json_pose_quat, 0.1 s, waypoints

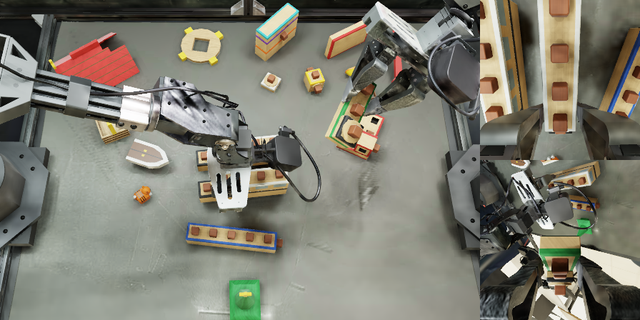R 37 -141 307, -35 59 -73, -28 -81 -52, 31. L 11 40 66, 1 0 -100, -99 -11 -1, 31. Camera -267 12 839, 38 0 -92, 1 -100 0
{"right": {"position": [0.037, -0.141, 0.307], "rotation": [0.299, -0.927, 0.080, 0.213], "gripper": 0.031}, "left": {"position": [0.011, 0.040, 0.066], "rotation": [0.003, -0.746, 0.666, -0.001], "gripper": 0.031}}

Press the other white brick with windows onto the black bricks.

{"right": {"position": [0.036, -0.141, 0.308], "rotation": [0.296, -0.928, 0.085, 0.211], "gripper": 0.000}, "left": {"position": [0.012, 0.040, 0.064], "rotation": [0.003, -0.744, 0.668, -0.001], "gripper": 0.000}}
